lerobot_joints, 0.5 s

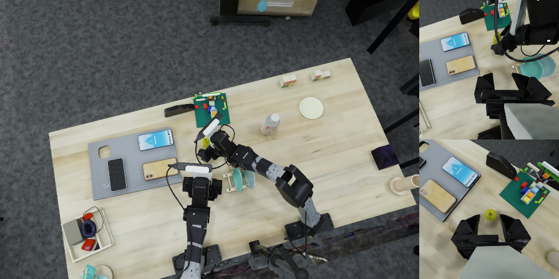R joints 36 122 86 -12 1 0, 464 85 59, 55 39 -74, 58 -82 0, 68. L joints -21 61 46 -35 0 0, 294 139 148, 59 -22 -78, -34 -94 0, 68. Camera 58 174 1469, 28 -7 -96, -26 -97 0
{"right_j1.pos": 35.7, "right_j2.pos": 122.4, "right_j3.pos": 86.4, "right_j4.pos": -12.0, "right_j5.pos": 0.6, "right_j6.pos": 0.5, "right_grip.pos": 73, "left_j1.pos": -20.8, "left_j2.pos": 61.4, "left_j3.pos": 45.8, "left_j4.pos": -34.7, "left_j5.pos": -0.4, "left_j6.pos": 0.0, "left_grip.pos": 73}

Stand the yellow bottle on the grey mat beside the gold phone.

{"right_j1.pos": 33.4, "right_j2.pos": 102.2, "right_j3.pos": 76.7, "right_j4.pos": -22.3, "right_j5.pos": 1.4, "right_j6.pos": 1.5, "right_grip.pos": 73, "left_j1.pos": -20.8, "left_j2.pos": 61.4, "left_j3.pos": 45.8, "left_j4.pos": -34.7, "left_j5.pos": -0.4, "left_j6.pos": 0.0, "left_grip.pos": 73}
